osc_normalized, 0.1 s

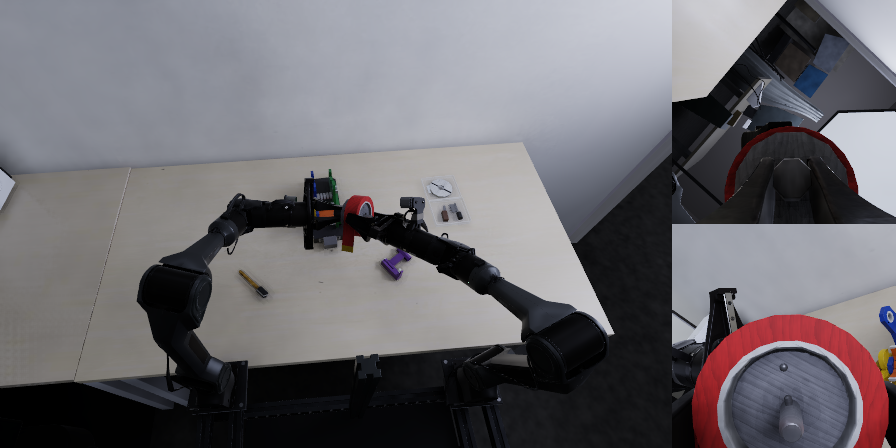R 300 -42 290, 57 80 -16, 51 -50 -70, 92. L 326 11 273, 15 -97 -21, 69 -5 72, 19. Camera -173 20 1005, 54 0 -84, -2 -100 -1

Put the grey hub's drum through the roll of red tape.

[0.001, 0.006, -0.003, 0.000, 0.000, 0.000, -0.02, 0.000, 0.000, 0.000, 0.000, 0.000, 0.000, 1.00]
